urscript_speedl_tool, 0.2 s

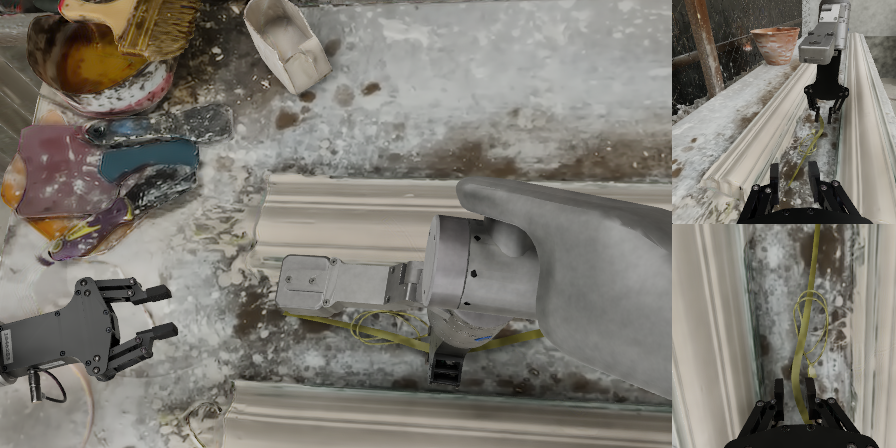R -73 816 181, -24 97 3, 12 0 99, 19. L -313 744 203, 97 11 24, 24 0 -97, 28. Camera 866, -19 92 34, 98 20 0

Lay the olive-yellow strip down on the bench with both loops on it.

speedl(in_tool([0.073, -0.001, -0.156, 0.01, -0.50, 0.01]), a=5) # right
rq_move(184) # right
speedl(in_tool([0.000, 0.000, 0.000, 0.00, 0.00, 0.00]), a=5) # left
rq_move(155) # left
